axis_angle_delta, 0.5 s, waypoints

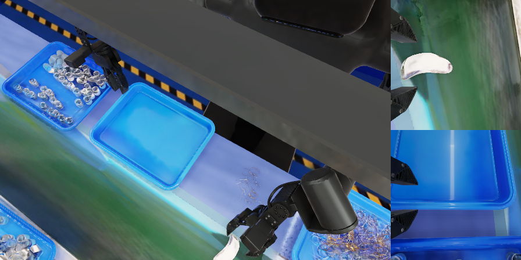R 101 -501 63, 23 29 -93, -8 -95 -31, 40. L 382 104 29, 50 -18 -85, -34 -94 0, 71. Camera 452 -5 867, -37 -19 -91, -45 89 0

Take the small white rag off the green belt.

right position: -0.1 0.0 -0.6; rotation: -0.33 -0.63 -0.70 0.1; gripper: 4.0
left position: 0.3 -0.2 -0.3; rotation: 0.47 0.88 -0.07 0.9; gripper: 7.0
